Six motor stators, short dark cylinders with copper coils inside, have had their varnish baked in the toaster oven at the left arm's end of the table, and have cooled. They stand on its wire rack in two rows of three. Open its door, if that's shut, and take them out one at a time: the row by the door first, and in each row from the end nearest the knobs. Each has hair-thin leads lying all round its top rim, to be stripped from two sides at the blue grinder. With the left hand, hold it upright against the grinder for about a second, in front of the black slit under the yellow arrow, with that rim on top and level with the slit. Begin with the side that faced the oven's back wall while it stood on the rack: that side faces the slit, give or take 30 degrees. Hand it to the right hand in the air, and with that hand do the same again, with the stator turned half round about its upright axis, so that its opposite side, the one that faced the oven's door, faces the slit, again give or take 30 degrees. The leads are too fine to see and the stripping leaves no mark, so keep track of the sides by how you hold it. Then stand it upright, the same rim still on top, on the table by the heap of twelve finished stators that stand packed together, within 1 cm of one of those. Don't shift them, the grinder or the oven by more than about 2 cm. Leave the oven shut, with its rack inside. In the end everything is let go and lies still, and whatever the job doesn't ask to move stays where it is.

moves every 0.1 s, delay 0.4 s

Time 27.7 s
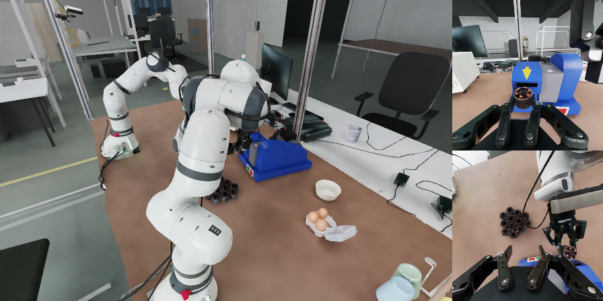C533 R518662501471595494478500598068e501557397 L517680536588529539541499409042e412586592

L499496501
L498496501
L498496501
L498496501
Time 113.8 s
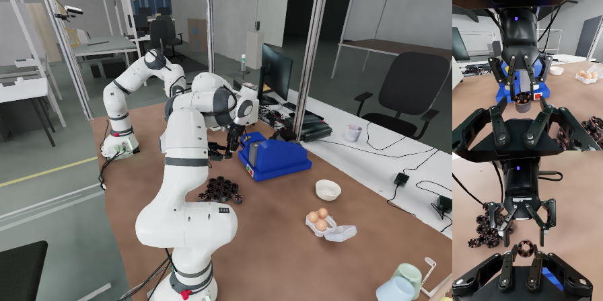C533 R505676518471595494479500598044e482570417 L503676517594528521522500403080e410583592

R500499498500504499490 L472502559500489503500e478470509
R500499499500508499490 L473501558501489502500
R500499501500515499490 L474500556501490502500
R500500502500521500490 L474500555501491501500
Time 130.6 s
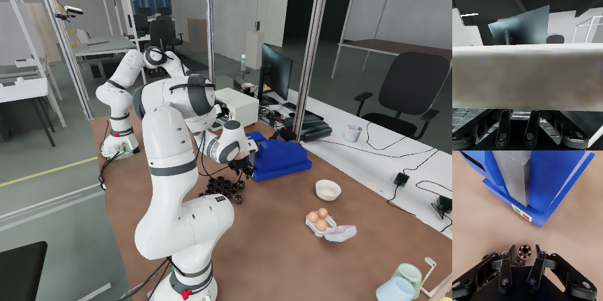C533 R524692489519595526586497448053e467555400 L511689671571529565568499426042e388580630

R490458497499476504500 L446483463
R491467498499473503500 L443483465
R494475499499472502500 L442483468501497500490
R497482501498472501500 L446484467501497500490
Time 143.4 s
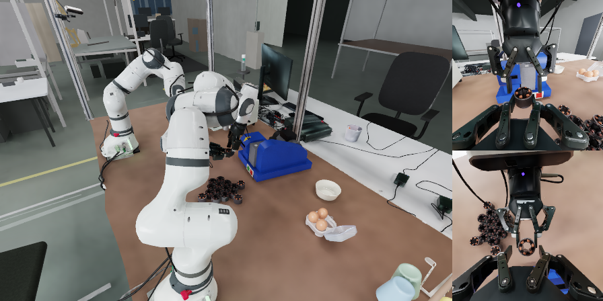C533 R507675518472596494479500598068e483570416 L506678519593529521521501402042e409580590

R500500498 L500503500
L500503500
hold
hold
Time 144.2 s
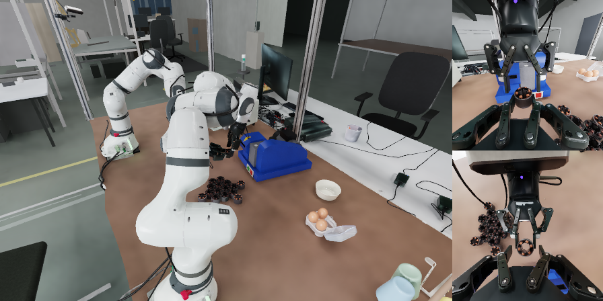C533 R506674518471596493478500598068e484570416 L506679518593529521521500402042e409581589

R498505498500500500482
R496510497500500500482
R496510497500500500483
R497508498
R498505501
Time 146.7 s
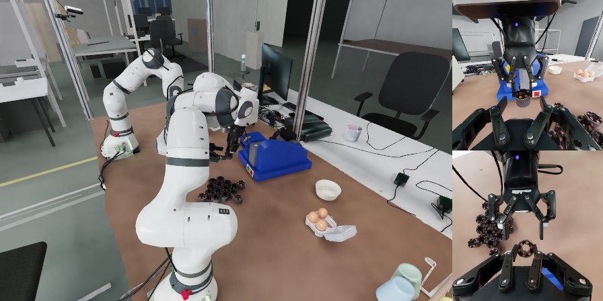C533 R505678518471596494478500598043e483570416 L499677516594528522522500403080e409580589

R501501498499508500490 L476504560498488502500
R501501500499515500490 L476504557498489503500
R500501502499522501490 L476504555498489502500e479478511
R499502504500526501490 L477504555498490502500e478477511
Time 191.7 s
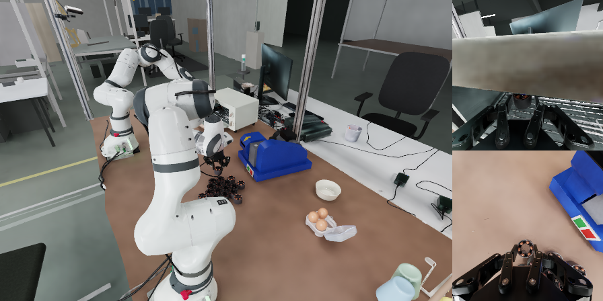C533 R491698509505596528599500483043e466560407 L490690692560530575578500438056e377579638

R504510492 L498497498
R504509493 L498498498
R503508494 L498499498
R502506496 L498500498
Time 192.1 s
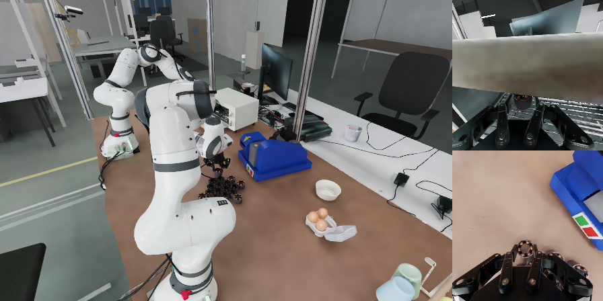C533 R491700508505596528599500483043e466561407 L490690692559530575578500438056e377579638

R500503498 L498501499
hold
R499498501
R499498501
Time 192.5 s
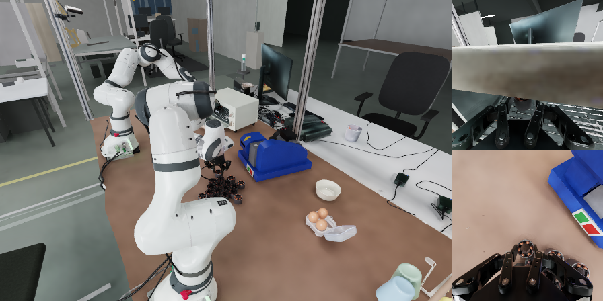C533 R492702506505596528598500482043e466561408 L490689692560529575578500437056e377578638

R499498501
R499498501
R499498501
R499498501
hold
R501498500
R501498500
R501498500
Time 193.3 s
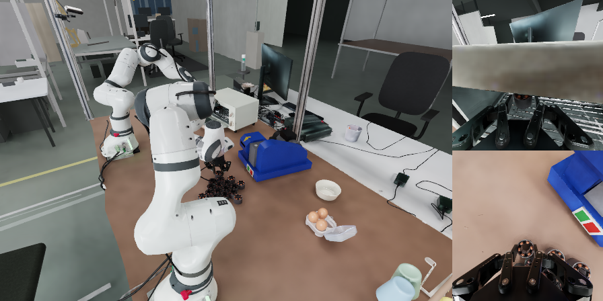C533 R492703506505596528598500481043e466562408 L490690692560530574578500437056e377578638

hold
hold
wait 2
R501501497 L500500500500500500460
R502502495 L500500500500500500460
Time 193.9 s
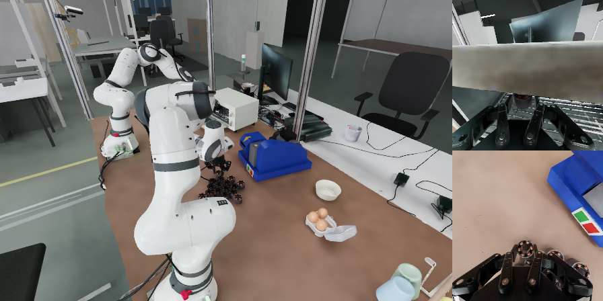C533 R492702506506596529598500481043e466562408 L490690692560530575578500437056e377578638

R502505495 L500500500500500500460
R502508495 L500500500500500500460
R502508495 L500500500500500500460
R501507496 L500500500500500500460
R501506497500500499514
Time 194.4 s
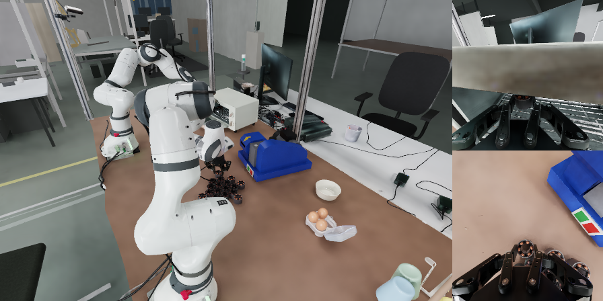C533 R492702506506596529598500481043e466562408 L490690692560529575578500438043e377578638

R502504498500500499510
R502504498500500499510 L500496500
R501505498500500500505 L500493500
R501499497 L501489500
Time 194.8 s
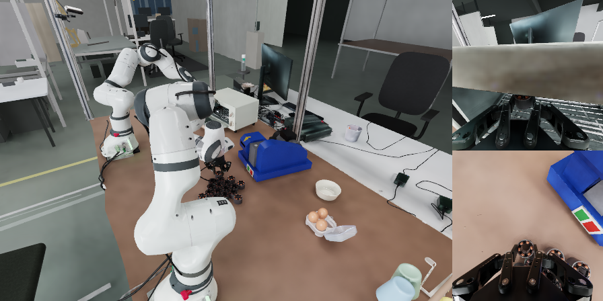C533 R492703505505596528598500481043e466562408 L490690692560529575578500438043e377578638

R501493497 L501486501
R501483497 L498486497
R501474496 L496487494
R500465494 L488490484
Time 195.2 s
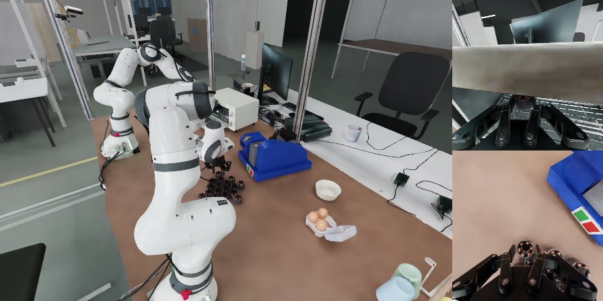C533 R492703506506596529598500481053e466562408 L490689692560529575578500438043e377578637

R498460492 L481492477
R500461489498497500500 L474492470
R502464488498494500500 L469491466
R506463487498490500500 L466489463
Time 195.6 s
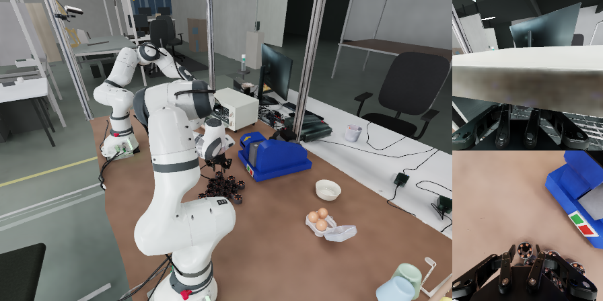C533 R493698507506595530598500481053e466560406 L490687692560528575578501437043e376576636

R509461487497486500500 L464488462
R512461487497481499500 L466488461
R515461488498477499500 L468487461
R517470489498474499500 L475487459501500500490
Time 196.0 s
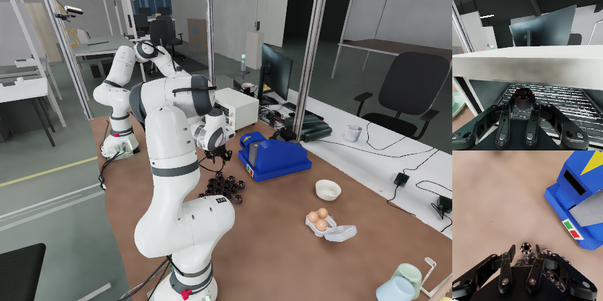C533 R493686508504595531599501484053e467554399 L484687683561530574577500436043e374571633

R516480490498473499500 L481487457e491482483
R514488493498472499500 L490488456501501500490e495487487
R512494496499473499500 L498489456
R510496499499473500505 L504491457501501500490
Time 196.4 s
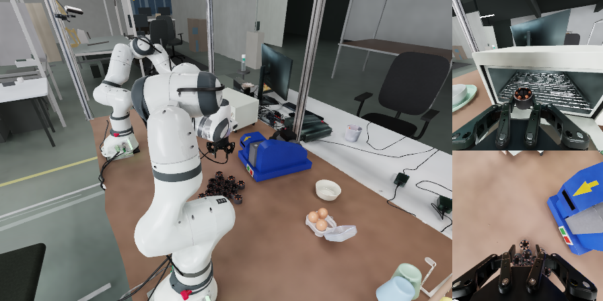C533 R496675506499595531600501502053e472550392 L475686671561530574577500436043e372565628

R510496500499473500505 L509491458501502500490
R511496500499473500505 L512492457
R512496501499474500500 L514492455502502501490e510503496
R512497501499474500500 L516493453502502501490e512505498
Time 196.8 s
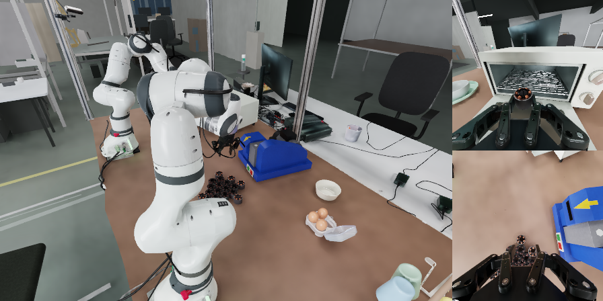C533 R500670504491595529595499530053e477548388 L472685657562530572576499435043e372562624

R512498502499474500500 L517495453502503501490
R513499503499474500500 L517499454502502502490
R514501503499474500500 L517501454502502502490
R515502504498474500510 L518502453501502503490
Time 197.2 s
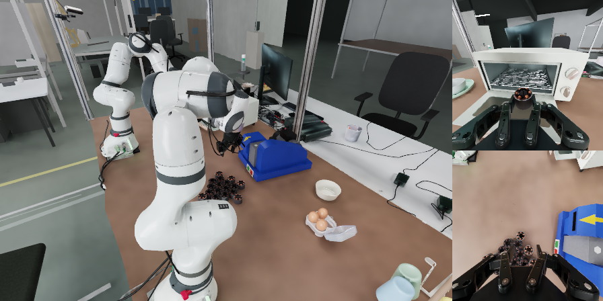C533 R503668502484596525583499555058e479548388 L474683644565530570574498433043e374561622

R515504504498474500510 L518502452501502503490e520518507
R516504505498473500509 L518501452501502502490e520519507
R516505505498473500500 L519501453501502502490
R517505504498474499500 L518503453500501503490
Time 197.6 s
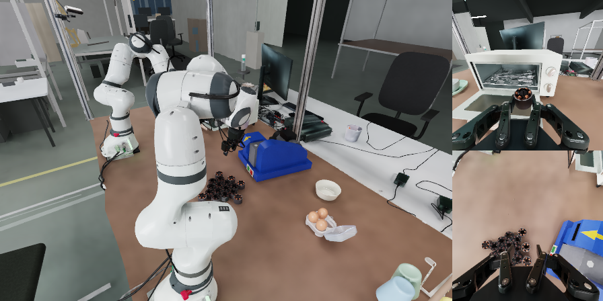C533 R506665501478595521565499576058e481548389 L478682630568528568571498430043e377562621

R518505504498474499500 L519503453500501503490
R519505502497474499500 L522502452500501503490
R520505501497473498500 L524501452500501503490
R522505500497473497500 L524502452500501503490
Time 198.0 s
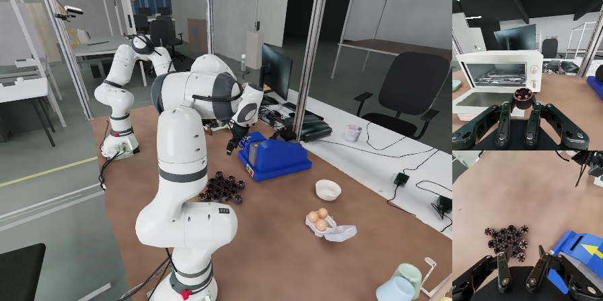C533 R508663501473595515545499590068e483549391 L481681618570528566569498427043e381565620

R523505500497473497500 L523502452500501503490
R523506499496474497500 L522503452500501503490
R523506499496475497500 L522503452500501503490
R521507499496480496500 L522503452501501503490
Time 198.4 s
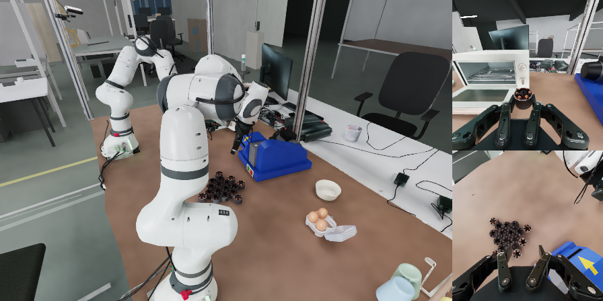C533 R511661501469595508516497599068e485552395 L484681602573528563566498425043e388568618

R519508500496484496500 L521503451501501504490
R516509499496490497500 L521504451500501504490
R514510499496494497500 L521504451500500504490
R513510498496497497500 L521504451500500504490
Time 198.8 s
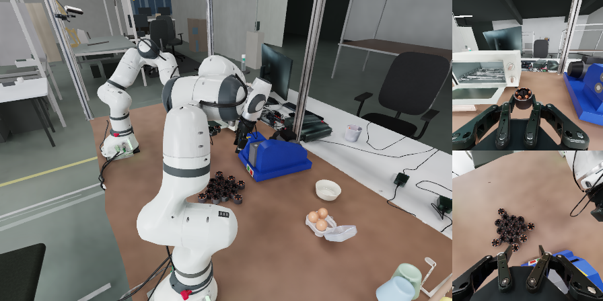C533 R514660501468595500490496599068e487554398 L488680589575527560563498422043e394571614

R513510497496498497500 L520504451500500504490
R512510497496498497500 L520504451500500504490
R513509497496498497500 L519505451501500504490
R511508498497499498500 L521505452501500505490
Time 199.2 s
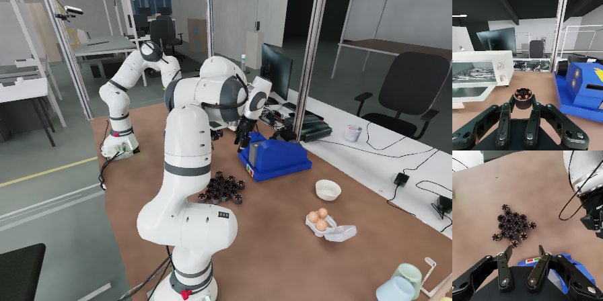C533 R515660502469595497480496598068e488555400 L493680575578527557560498420043e400575609

R507506500 L522506452501501505490
R503503501 L525507454501501505490
L527508457501501505490
R499498500 L531509459501501504490
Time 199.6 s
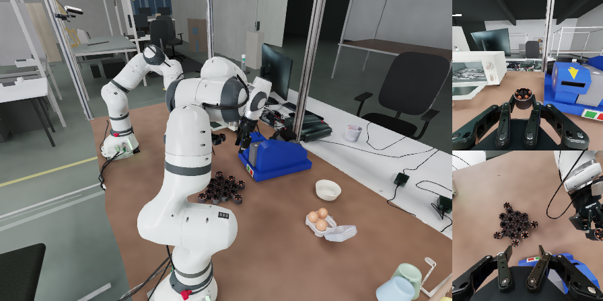C533 R517661501471595495479498598068e488556400 L497679561580526554557497418043e405580603

R498498499 L532510463501501504490e517523475
R499498498 L528511471501501504490e514520480
R499499498 L528511477501502504490
R499499498 L528511481501502505490
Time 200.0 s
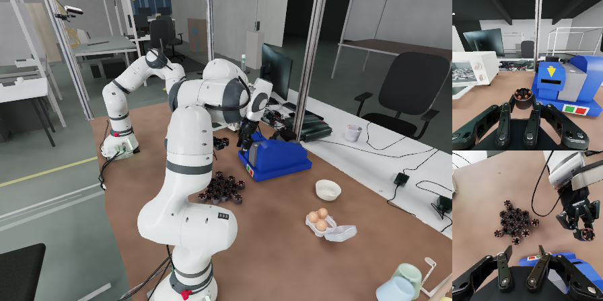C533 R519663501471596494478500598068e489557402 L502679547582527551554498416043e410584597

R499499498 L528510484501502505490
R499499498 L527509486501502504490
R499499498 L521509488501502504490
R499499498 L519509491501502503490
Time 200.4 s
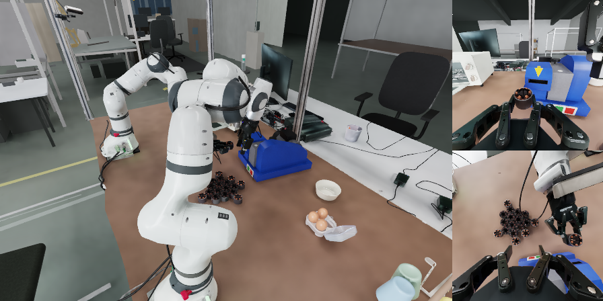C533 R519662501471596494478500598068e489557402 L508679540582526550553498415043e413587591

R499499498 L518509492501502503490
R499499498 L519508494501502503490
R499499498 L520508494501502503490
R499499498 L521508495501502503490
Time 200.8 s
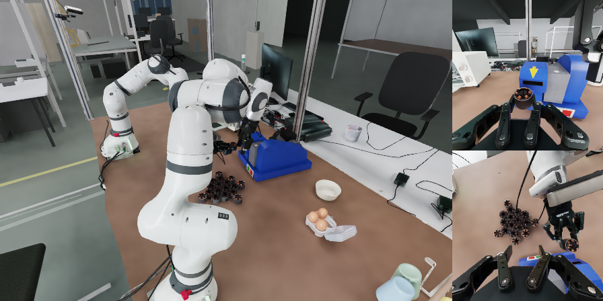C533 R519662501471596494478500598068e489557402 L512680538582527550552498415043e414589590

R499499498 L519508494501502504490
L516508493501502504490
L513508493501502503490
L511508492501502503490
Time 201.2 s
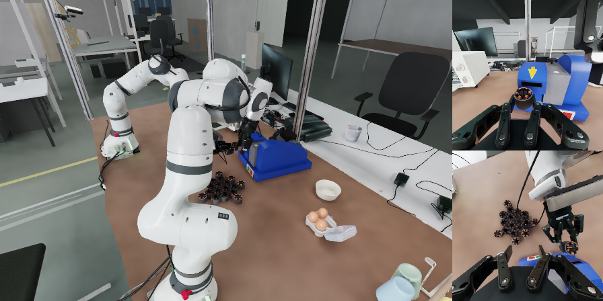C533 R519662501471596494479500598068e489557402 L515680538582527550552498415043e414590590

L510508492501502503490
L509507494501501503490
L507505496
L504503498
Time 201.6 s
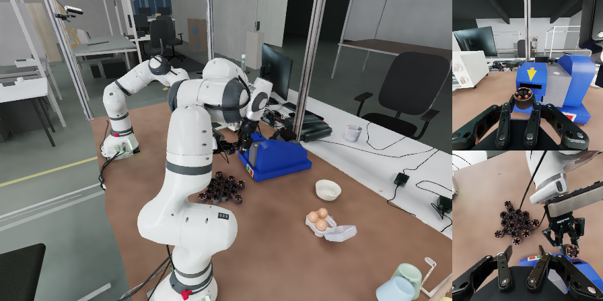C533 R519662500471596494479500598068e489557401 L517680538582528549552498415043e414591590

hold
hold
L499498500
L499497500
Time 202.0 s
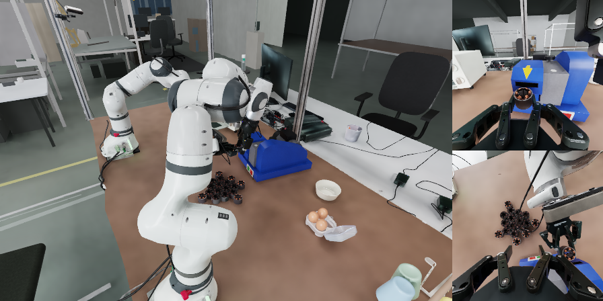C533 R519662500471596494479500598068e489557401 L519682537582530549551500414043e415593590

L499497500
L499497501
L499497501
L499497501
L499497501
L499497501
L499497501
L499498501
L498498501
L498499500
L498500500
L498501500
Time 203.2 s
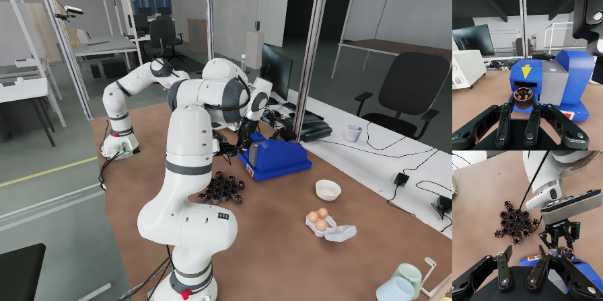C533 R519662501471596494479500598068e489557401 L520682537582530549551500414043e416594590

L497501500
L498501500
hold
hold
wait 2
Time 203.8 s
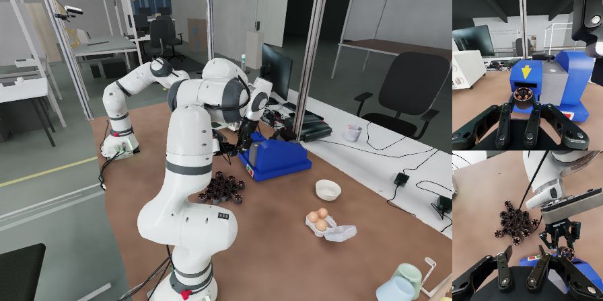C533 R519662501471596494479500598068e489557401 L519682536582529549551501414043e416594590

L502500503
L505500504
L505501504
L508501505
L510501505
L510501504
L509501503
L509501502
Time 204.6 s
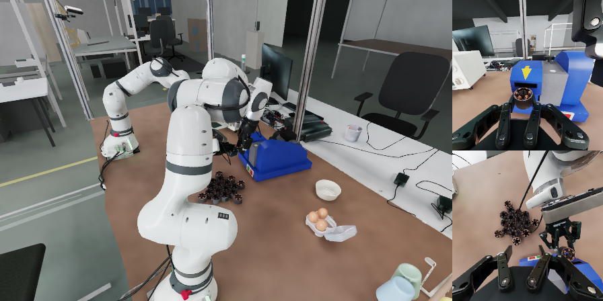C533 R519662501471596494479500598068e489557401 L519681537582529549551501414043e415593590

L508502501
L508502501
L508502501
L507502500
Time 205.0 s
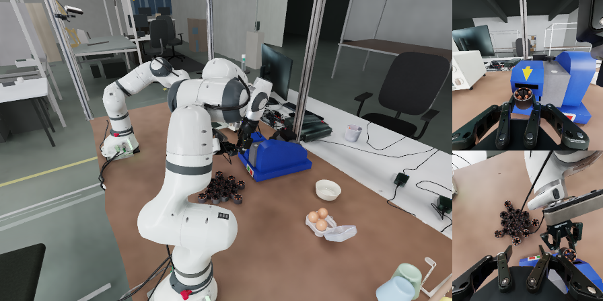C533 R519662501471596494479500598068e489557401 L520681538582529549551501414043e415593590

L506502500
L506502500
L506502500
L506502500
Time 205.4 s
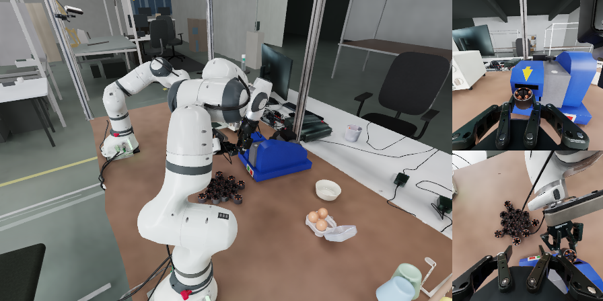C533 R519662501471596494479500598068e489557402 L520681538582530549551500414043e415593590

L506502500
L506502500
L506502500
L506502500
L497501497
L488500493
L476499486500502500490
L465498480500504500490
R495501509 L462495472500509499490
R490502518 L465491469500514498490
R484504529 L471488468500518497490
R479505538 L475488468499520498490
R476507542 L480489476499517499490
R477508541 L484490483498513499490e488479507
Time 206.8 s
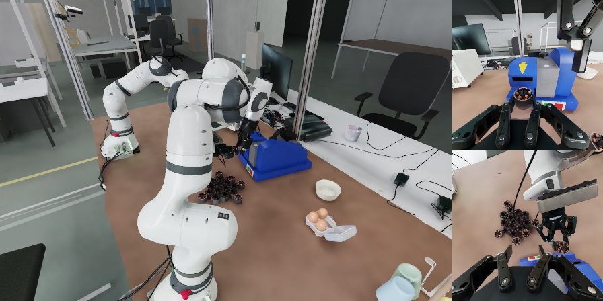C533 R518662501472596494479500598068e489557402 L514682531585531543545501411043e415591590

R483506531 L489491491498508498490
R487510521 L493493495498505498490
R489512513499500503500 L495494498498502498490
R490512508499500503500 L496496500498501498490
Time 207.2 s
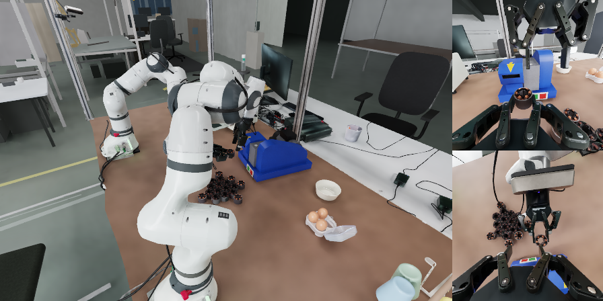C533 R513663511473596495478500598068e488561407 L508681520592530527527502404043e412586591

R490511505499501503500 L497496501
R491510504500501503500 L497496501498500498490
R492509504 L497496501
R493508504 L498496501
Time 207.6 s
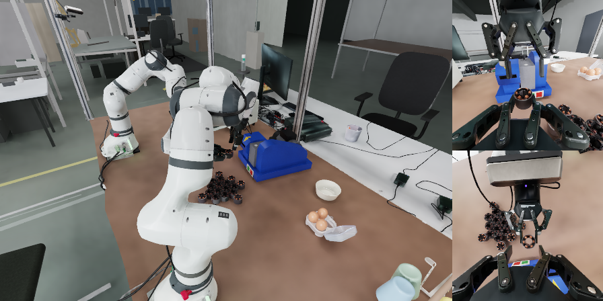C533 R509667517474596494478500598068e488566412 L506680518593530522522503402043e411584591

R493508503501501503500 L499497501
R492508502501501503500 L500498500
R492509501501501503500
R492507501501501503500
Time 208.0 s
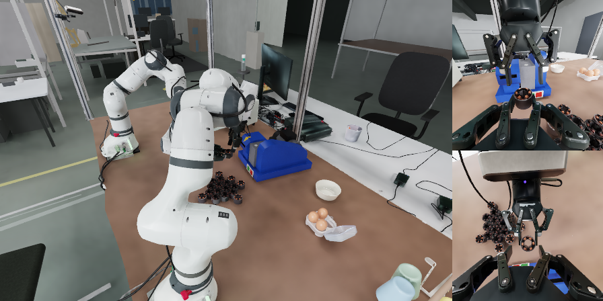C533 R508671517474596493478501597068e488567414 L506679518593530521522501402043e411583591

R493504500501501503500
R494501500501501503500
R494500500501501503500
R494499500501501503500
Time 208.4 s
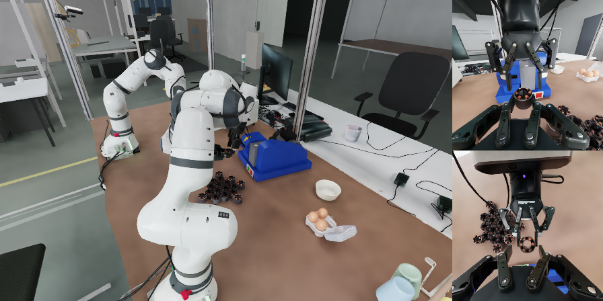C533 R507673518474596493478501597068e488568415 L506678519593529521522500402043e410583591

R494499500501501503500
R494499500501501503500
R496499499501501503500
R498499499
R499498498
